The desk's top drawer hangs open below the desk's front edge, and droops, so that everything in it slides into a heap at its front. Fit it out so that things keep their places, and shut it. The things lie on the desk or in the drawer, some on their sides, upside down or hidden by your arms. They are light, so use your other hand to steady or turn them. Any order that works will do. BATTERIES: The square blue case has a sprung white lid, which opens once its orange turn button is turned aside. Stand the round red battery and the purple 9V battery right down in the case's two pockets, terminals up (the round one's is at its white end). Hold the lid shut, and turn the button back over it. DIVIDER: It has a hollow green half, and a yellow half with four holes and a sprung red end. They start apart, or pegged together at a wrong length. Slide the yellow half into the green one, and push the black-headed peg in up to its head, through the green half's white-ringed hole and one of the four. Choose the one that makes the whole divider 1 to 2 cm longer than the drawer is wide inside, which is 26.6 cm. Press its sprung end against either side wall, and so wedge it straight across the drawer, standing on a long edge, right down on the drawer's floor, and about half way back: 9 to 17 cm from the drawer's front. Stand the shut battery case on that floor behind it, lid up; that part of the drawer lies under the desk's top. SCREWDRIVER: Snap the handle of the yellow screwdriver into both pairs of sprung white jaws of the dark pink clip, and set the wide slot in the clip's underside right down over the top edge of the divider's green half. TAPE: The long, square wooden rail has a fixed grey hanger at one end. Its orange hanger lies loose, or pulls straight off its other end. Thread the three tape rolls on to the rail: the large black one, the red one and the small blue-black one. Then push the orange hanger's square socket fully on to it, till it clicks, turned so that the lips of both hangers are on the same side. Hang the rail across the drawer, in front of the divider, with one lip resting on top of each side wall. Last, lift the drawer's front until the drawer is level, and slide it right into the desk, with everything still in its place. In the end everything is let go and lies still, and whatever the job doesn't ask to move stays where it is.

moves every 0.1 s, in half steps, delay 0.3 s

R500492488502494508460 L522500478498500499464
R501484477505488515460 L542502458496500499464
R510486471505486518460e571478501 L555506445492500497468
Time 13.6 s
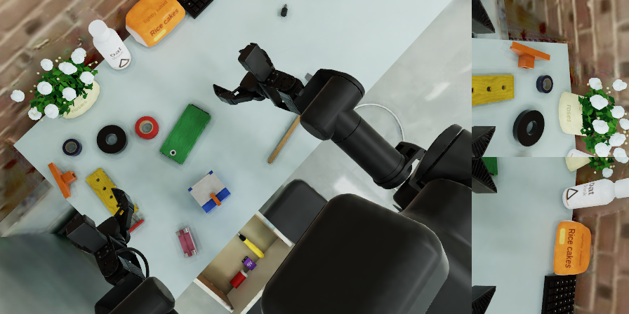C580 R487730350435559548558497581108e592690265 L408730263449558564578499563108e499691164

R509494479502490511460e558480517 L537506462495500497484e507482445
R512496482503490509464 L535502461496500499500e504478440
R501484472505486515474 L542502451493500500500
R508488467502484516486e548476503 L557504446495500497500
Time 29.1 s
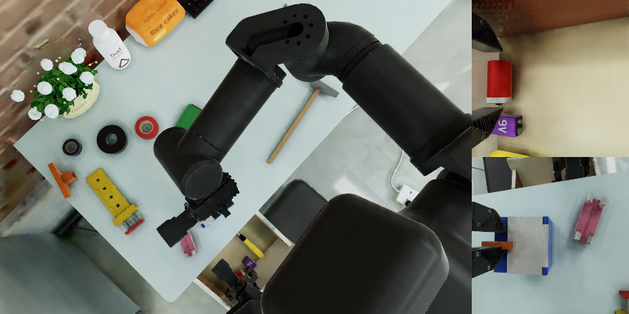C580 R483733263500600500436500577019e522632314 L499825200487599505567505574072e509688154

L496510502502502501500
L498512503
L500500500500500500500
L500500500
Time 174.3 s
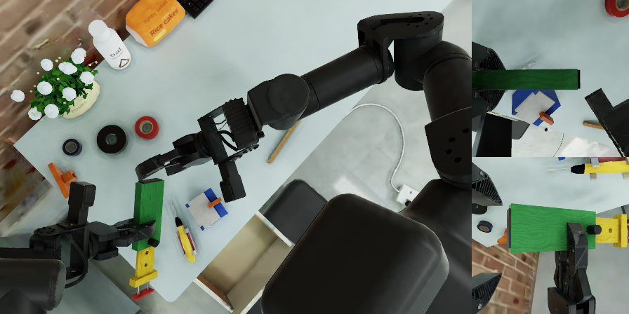C580 R447703274423556470448417479085e578659324 L448720247553582522584452475020e426633163

R503506502 L538500468501504498490
R503506502 L547502457502504501490
R503506502 L558502448502504501490
R503504502 L542502465e515504467
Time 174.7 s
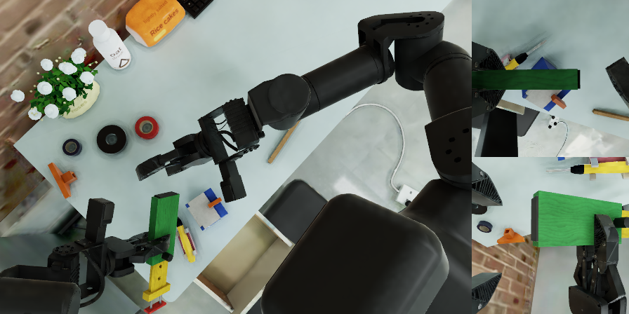C580 R448703274423556470448417479085e579659324 L456719239554581522584452473020e429632155

R502504501 L541502467501504498490e515504469
L550504461503506499490
L562508450503508502490
L541506467
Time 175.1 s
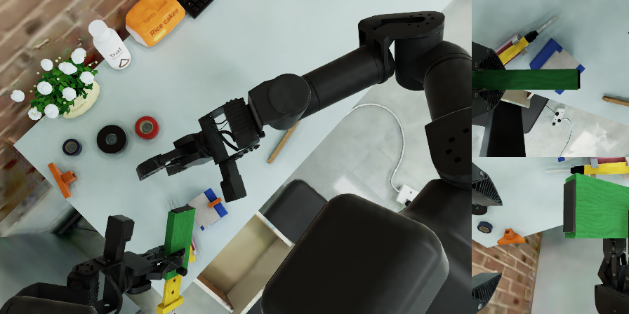C580 R448703274423556470448417479085e579659324 L465719232554582521583453470020e432631147

L545514472503506502490
L552522472508508505490
L570526462509512504490
L548518474504508501490
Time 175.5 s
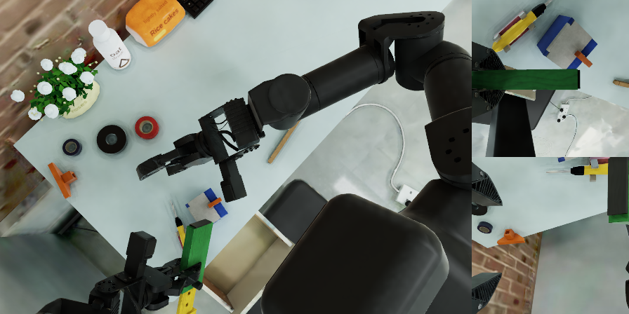C580 R448703274423556470448417479085e579659324 L474721225553582521583456466020e435630141

L547526483507508504490
L549540491514512512490
L569544486514516507490
L565550492513516509490
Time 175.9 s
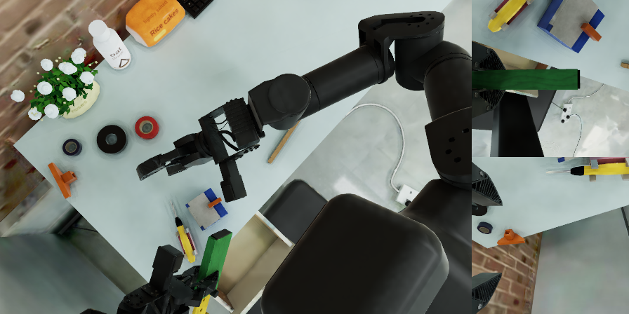C580 R448703274423556470448417479085e579659324 L483725220551583523582462458020e437630137

L562554500515516510490
L555548503514516507490
L551550502513514509490
L546556506517514514490
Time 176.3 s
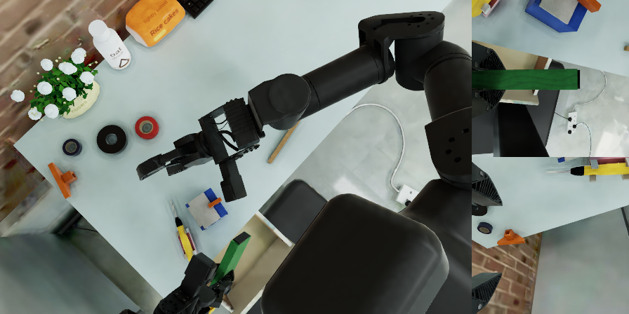C580 R448703274423556470448417479085e579659324 L493735220545585528580475446020e438635138

L548550503514514512490
L547554502512512510490e517554514
L542560509516512515490e523560515
L543556504513508513490
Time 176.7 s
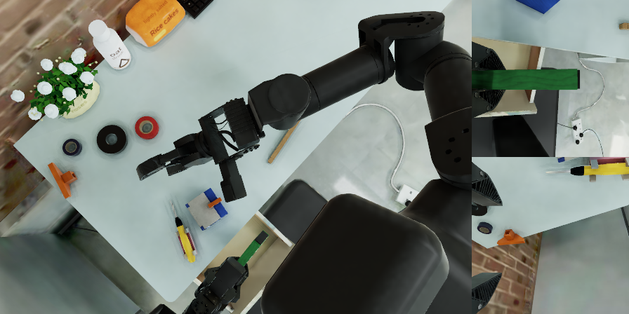C580 R448703274423556470448417479085e579659324 L501745223540585534575491435020e439644142

L539558502512506515490
L530566505513504523490
L529556500510502518490
L523556501510496518490
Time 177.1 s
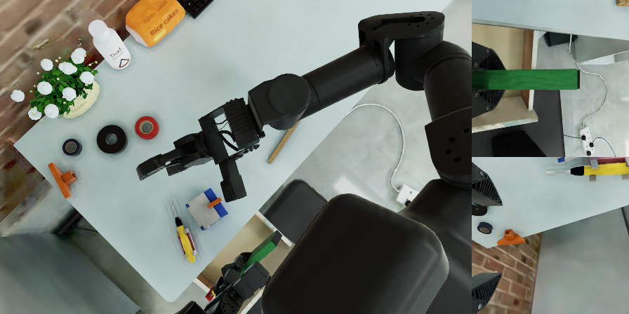C580 R448703274423556470448417479085e579659324 L508756226533585541571507430020e443655145

L507568507513492528490
L510550499507494519490
L509550501504496512490
L493562510505494515490
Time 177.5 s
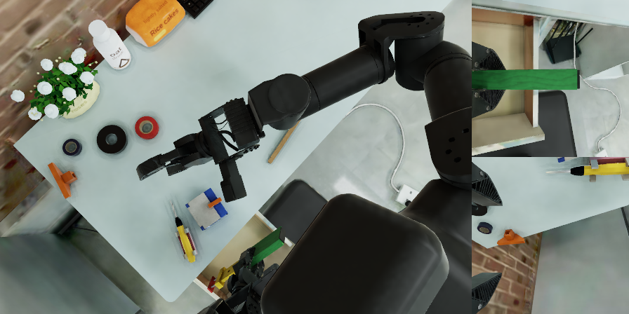C580 R448703274423556470448417479085e579659324 L510768228517585550569526432020e449665150

L493566514506494516490
L498542506503496509490
L497536505
L492534509
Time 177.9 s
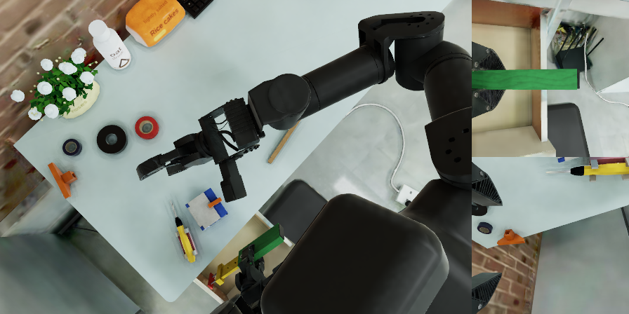C580 R448703274423556470448417479085e579659324 L509780230505584554568537436020e456674154

L491532511e517512504
L493526507e515510503
L497522505
L498518503
